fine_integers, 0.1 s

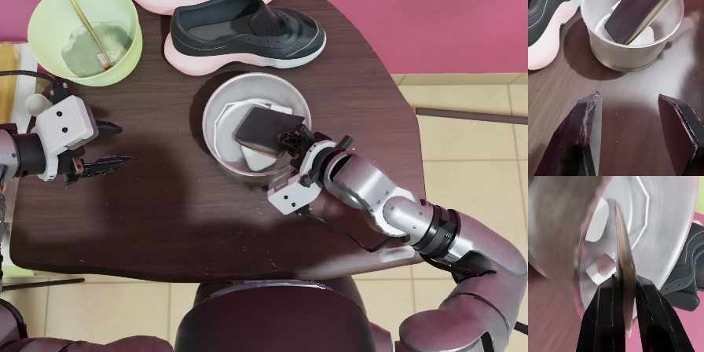R 288 -37 109, 55 45 -70, 46 54 70, 10. L 278 192 194, 23 -70 -67, -95 -32 2, 39. Camera 111 12 743, 19 -2 -98, -9 -100 0
28827,-3723,10876,9594,24127,9423,1037,27838,19216,19361,20380,-14519,8866,3917

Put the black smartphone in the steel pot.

28159,-3875,10600,9623,24310,9391,0,27840,19210,19369,20376,-14522,8870,3872
